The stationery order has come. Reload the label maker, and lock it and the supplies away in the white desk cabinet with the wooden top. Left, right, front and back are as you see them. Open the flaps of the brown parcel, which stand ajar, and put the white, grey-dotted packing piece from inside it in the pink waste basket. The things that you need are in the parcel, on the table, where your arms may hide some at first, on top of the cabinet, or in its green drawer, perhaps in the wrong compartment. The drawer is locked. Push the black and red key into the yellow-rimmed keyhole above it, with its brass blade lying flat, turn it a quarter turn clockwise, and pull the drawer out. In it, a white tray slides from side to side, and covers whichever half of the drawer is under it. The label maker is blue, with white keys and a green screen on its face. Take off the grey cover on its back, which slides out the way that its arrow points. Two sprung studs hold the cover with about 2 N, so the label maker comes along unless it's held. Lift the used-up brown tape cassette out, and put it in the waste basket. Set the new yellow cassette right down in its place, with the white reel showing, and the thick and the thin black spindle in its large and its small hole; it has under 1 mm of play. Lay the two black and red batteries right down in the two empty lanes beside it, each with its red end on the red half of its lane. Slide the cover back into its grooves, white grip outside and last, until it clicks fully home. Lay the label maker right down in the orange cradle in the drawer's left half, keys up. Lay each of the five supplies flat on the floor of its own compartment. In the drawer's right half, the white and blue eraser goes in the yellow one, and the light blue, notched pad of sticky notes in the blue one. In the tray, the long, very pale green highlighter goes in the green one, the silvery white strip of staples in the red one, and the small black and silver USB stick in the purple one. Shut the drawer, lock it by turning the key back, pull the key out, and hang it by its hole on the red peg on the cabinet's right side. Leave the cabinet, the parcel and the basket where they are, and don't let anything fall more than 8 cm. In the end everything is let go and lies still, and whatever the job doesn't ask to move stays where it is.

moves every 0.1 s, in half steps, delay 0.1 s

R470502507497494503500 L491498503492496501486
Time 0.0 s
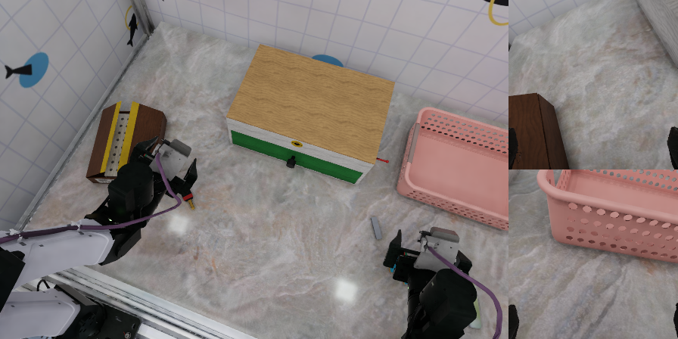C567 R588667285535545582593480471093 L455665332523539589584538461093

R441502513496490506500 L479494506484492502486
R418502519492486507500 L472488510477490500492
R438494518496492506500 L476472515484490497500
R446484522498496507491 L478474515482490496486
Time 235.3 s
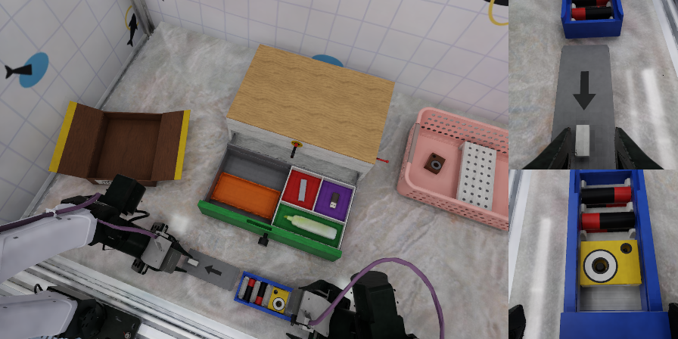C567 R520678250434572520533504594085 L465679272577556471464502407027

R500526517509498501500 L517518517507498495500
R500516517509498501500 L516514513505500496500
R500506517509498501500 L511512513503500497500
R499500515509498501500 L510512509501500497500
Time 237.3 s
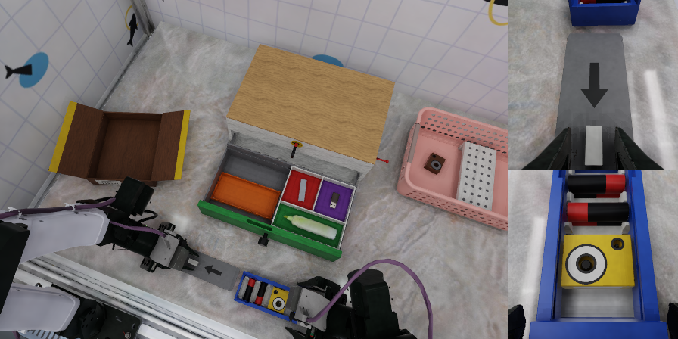C567 R520682252434571522532500595085 L467684272578556471465500406027

hold
R500498500500502500463 L499500498500500500473
R500498500500502500463 L499500498500500500473
R498498501500502500480 L499500498500500500490
R500498500500500500487 L498500501500500500491
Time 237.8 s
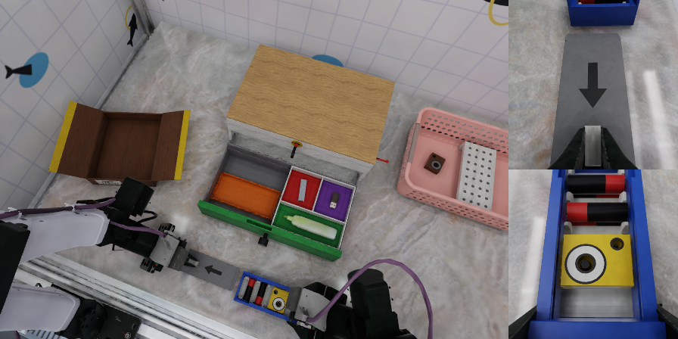C567 R520682252434571522532500595062 L467684272578556471465499406009

R500498500500500500487 L498500501500500500491
R500498500500500500487 L500500500500500500491
L500474500
L498454501
L498446501
L504444501503500501491
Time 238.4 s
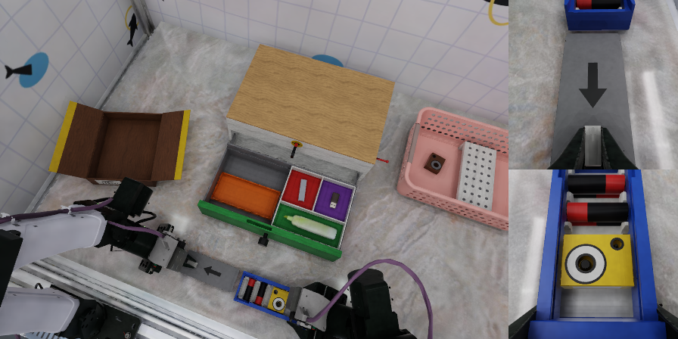C567 R520682252434571522532500595062 L467681272578556471465500406009

L508450497501498504491
L509456495502498506491
L508464497502496506491
L506478500503494509491
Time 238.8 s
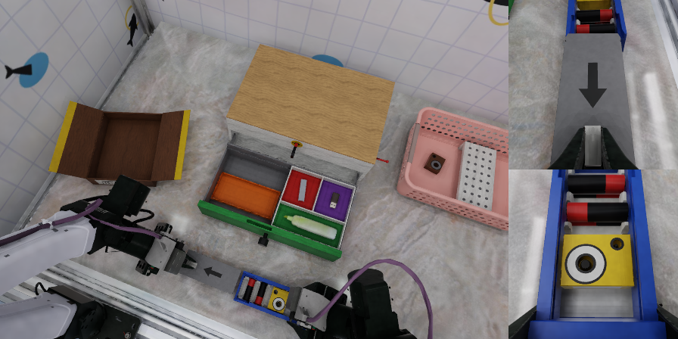C567 R520682252434571522532500595062 L468675270578556471465501406009

L508488499504494511491
L510496498507494512491
L508500499509492512491
L509504501510490511491
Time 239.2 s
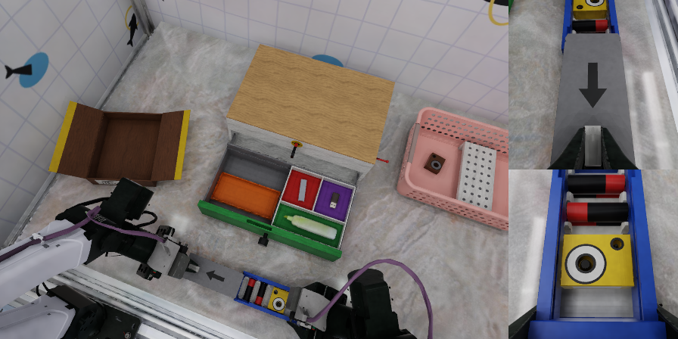C567 R520682252434571522532500595062 L470673268576558471465500406009

L505504509512490509491
L504502516511492507491
L503500520510492505491
L503498520511494502491
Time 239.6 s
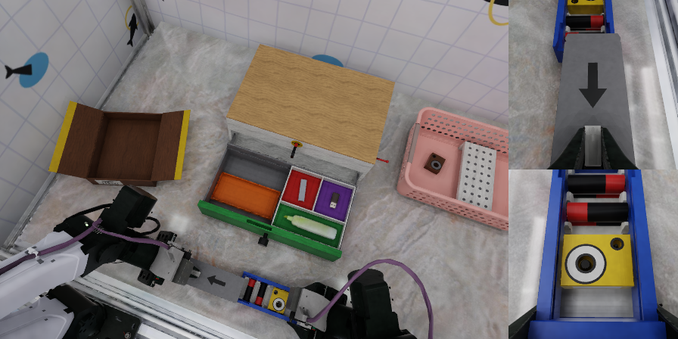C567 R520682252434572522532500595062 L470674266574561473467499406009

L502496518511496500491
L502496516511496500491
L503498514509498501491
L502498510506498500491
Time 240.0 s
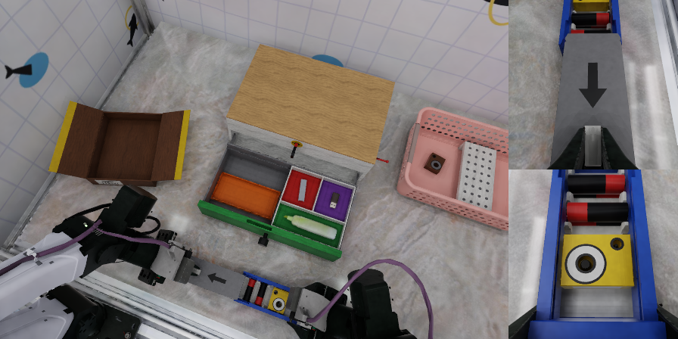C567 R520682252434572522532500595062 L470674267574563476469501405009

L500500506
hold
hold
hold
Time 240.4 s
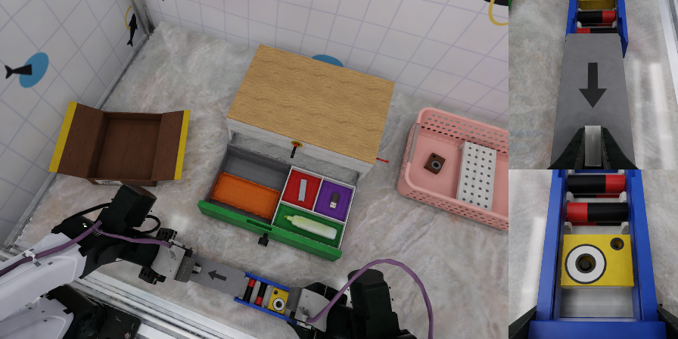C567 R520682252434572522532500595062 L470674268574563477469503405009

hold
L499504498498500501491
L498510494495502504491
L497516492491502505491
L495522491488500507491
L495522491488500507491
L495518491489500506491
L503514497497502503491
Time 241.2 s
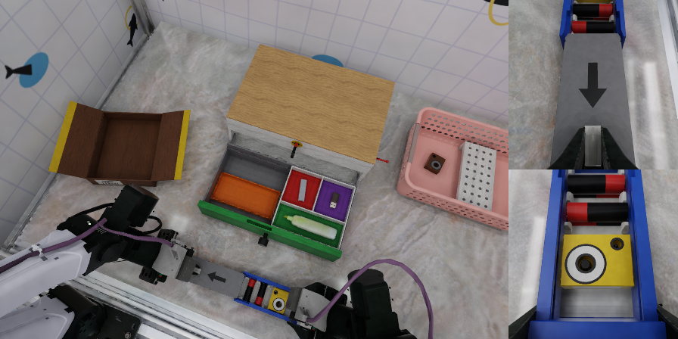C567 R520682252434572522532500595062 L470676267573564475469498405009

L509514501502502499491
L515514499
L519514495
L526512490
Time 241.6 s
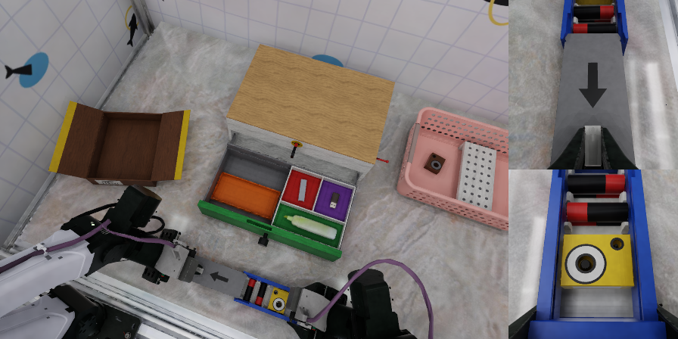C567 R520682252434572522532500595062 L472676268574563475467501405009

L528512490
L521512492496496506491
L518510496496496506491
L515510495496496506491
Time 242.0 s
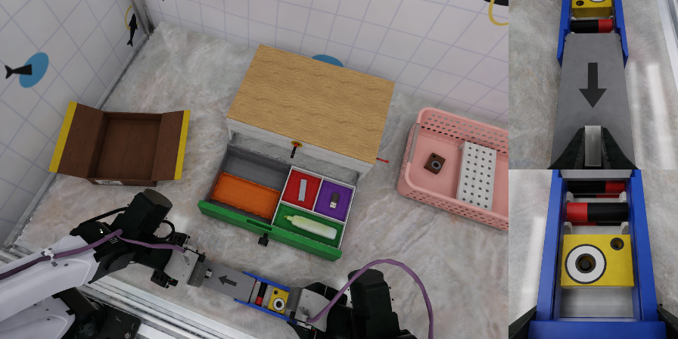C567 R520682252434572522532500595062 L476676266574563475466502406009

L515510495495496504491
L512510498497496503491
L512508498
L514508497496498499491
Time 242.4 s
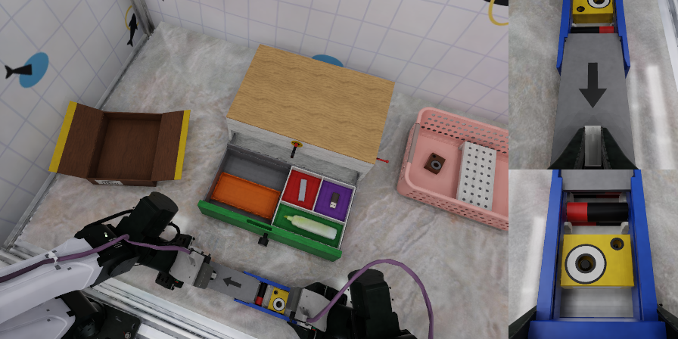C567 R520682252434572522532500595062 L478676265573563475467501406009

L518506496495498498491
L513506495494498496491
L510504498
L506504500
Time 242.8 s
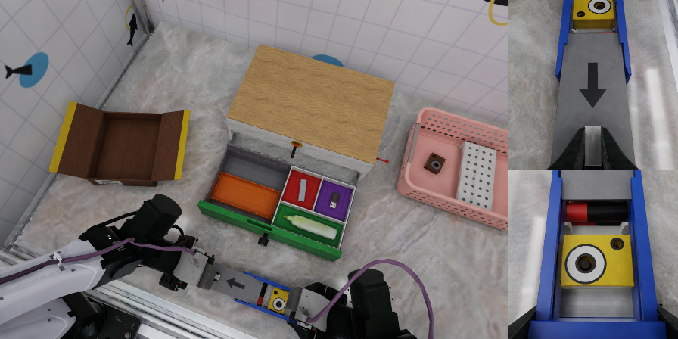C567 R520682252434572522532500595062 L480676264574562475468500405009

L506504500
L504504501
L504504501
L504502499
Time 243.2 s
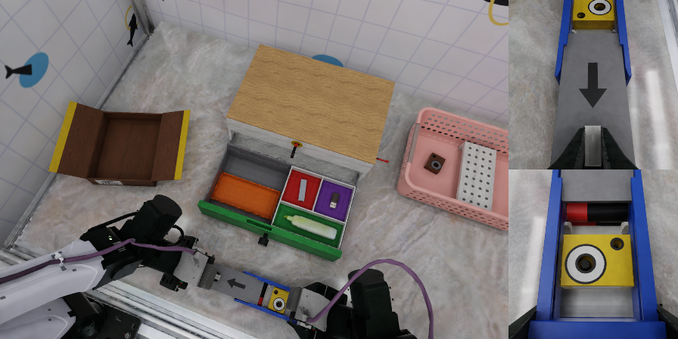C567 R520682252434572522532500595062 L480676265575561474468500405009

hold
hold
hold
hold
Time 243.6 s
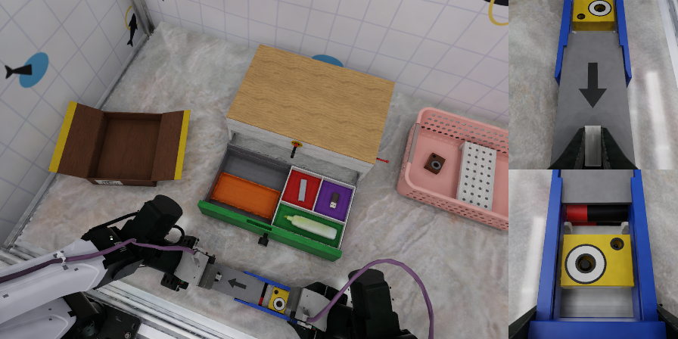C567 R520682252434572523532500595062 L481677265575561474468500405009

L498502501499500498508
L494502502498500494500
L502500499498500494500
L508500493
